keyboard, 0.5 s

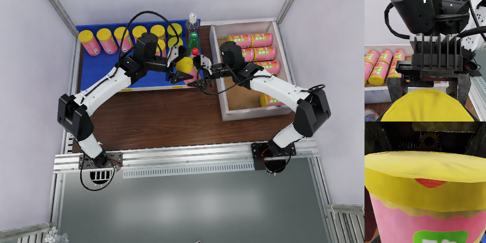R 20 778 456, -94 34 0, 0 -1 100, 72. L 20 730 459, 96 29 -1, -1 -3 -100, 68. Camera 1031, -1 95 32, 100 1 0

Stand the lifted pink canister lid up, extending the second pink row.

R> d21 r3 w2 l1 z19 L> a17 r3 w2 q1 x10
